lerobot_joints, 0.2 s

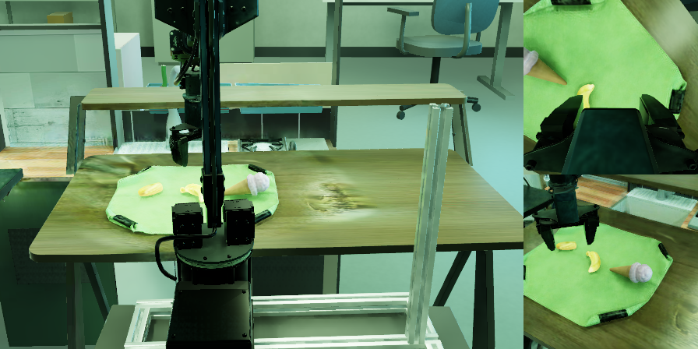R joints 8 -2 29 1 63 141, 261 38 109, 2 1 -100, -71 70 -1, 55. Camera -663 -38 445, 93 -3 -38, -3 -100 0
{"j1.pos": 8.1, "j2.pos": -2.3, "j3.pos": 28.7, "j4.pos": 1.4, "j5.pos": 62.6, "j6.pos": 141.2, "grip.pos": 98}

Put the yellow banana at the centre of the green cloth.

{"j1.pos": 8.0, "j2.pos": -2.3, "j3.pos": 28.1, "j4.pos": 1.2, "j5.pos": 64.4, "j6.pos": 141.0, "grip.pos": 100}
